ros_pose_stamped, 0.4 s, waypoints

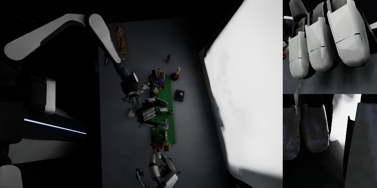R 427 -193 84, 10 100 1, -87 8 49, 22, tips 33 96 69, 35 47 74, 22 72 5, 35 72 -11, 50 70 -24. L 465 -23 192, 75 -50 -43, -31 -84 44, 92, tips 28 -133 75, 33 -13 79, 19 -71 12, 34 -70 -2, 41 -78 -26. Camera 358 -130 866, 3 29 -96, 99 -11 0
right_pose: {position: {x: 0.4271, y: -0.1933, z: 0.0836}, orientation: {x: -0.324, y: 0.623, z: 0.597, w: 0.388}}
right_gripper: {position: 0.0224}
right_thumb: {thumb_x: 0.0330, thumb_y: 0.0962, thumb_z: 0.0689}
right_index: {index_x: 0.0351, index_y: 0.0469, index_z: 0.0740}
right_middle: {middle_x: 0.0219, middle_y: 0.0722, middle_z: 0.0046}
right_ring: {ring_x: 0.0350, ring_y: 0.0723, ring_z: -0.0107}
right_little: {little_x: 0.0505, little_y: 0.0697, little_z: -0.0237}
left_pose: {position: {x: 0.4649, y: -0.0228, z: 0.1920}, orientation: {x: 0.845, y: -0.034, z: 0.457, w: 0.277}}
left_gripper: {position: 0.0921}
left_thumb: {thumb_x: 0.0277, thumb_y: -0.1326, thumb_z: 0.0752}
left_index: {index_x: 0.0333, index_y: -0.0128, index_z: 0.0789}
left_middle: {middle_x: 0.0194, middle_y: -0.0706, middle_z: 0.0119}
left_ring: {ring_x: 0.0343, ring_y: -0.0701, ring_z: -0.0023}
left_little: {little_x: 0.0410, little_y: -0.0780, little_z: -0.0263}

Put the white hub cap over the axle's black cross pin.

right_pose: {position: {x: 0.4258, y: -0.1918, z: 0.0832}, orientation: {x: -0.323, y: 0.623, z: 0.598, w: 0.388}}
right_gripper: {position: 0.0000}
right_thumb: {thumb_x: 0.0330, thumb_y: 0.0963, thumb_z: 0.0689}
right_index: {index_x: 0.0352, index_y: 0.0468, index_z: 0.0740}
left_pose: {position: {x: 0.4649, y: -0.0228, z: 0.1919}, orientation: {x: 0.845, y: -0.034, z: 0.457, w: 0.277}}
left_gripper: {position: 0.0938}
left_thumb: {thumb_x: 0.0278, thumb_y: -0.1323, thumb_z: 0.0753}
